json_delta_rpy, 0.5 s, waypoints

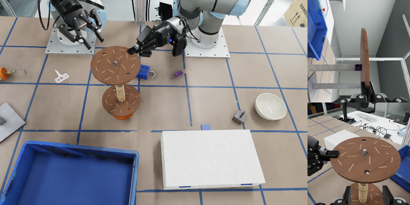R 366 -147 324, 63 60 -50, 69 -72 0, 50. L 391 -23 310, 64 -77 2, -1 1 100, 6. Camera 878 10 813, -50 6 -86, 2 100 6

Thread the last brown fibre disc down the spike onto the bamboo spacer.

{"right": {"position": {"x": -0.1, "y": 0.1, "z": 0.2}, "grip": 0.56}, "left": {"position": {"x": -0.7, "y": 0.0, "z": -60.3}, "rotation": {"roll": 0.0, "pitch": 0.1, "yaw": 0.0}, "grip": 0.00}}
